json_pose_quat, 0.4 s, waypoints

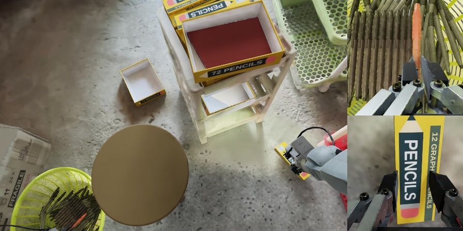R 485 -310 45, 16 -3 -99, 60 -79 12, 33. L 191 589 45, 44 -25 -86, -65 -75 -12, 8. Camera 301 3 1071, 35 17 -92, 6 -99 -16
{"right": {"position": [0.485, -0.310, 0.045], "rotation": [0.039, 0.944, 0.319, 0.074], "gripper": 0.033}, "left": {"position": [0.191, 0.589, 0.045], "rotation": [0.037, 0.899, -0.350, 0.261], "gripper": 0.008}}

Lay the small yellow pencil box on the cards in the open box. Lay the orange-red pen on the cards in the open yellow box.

{"right": {"position": [0.489, -0.310, 0.075], "rotation": [0.035, 0.942, 0.324, 0.076], "gripper": 0.026}, "left": {"position": [0.197, 0.589, 0.077], "rotation": [0.038, 0.896, -0.357, 0.260], "gripper": 0.000}}
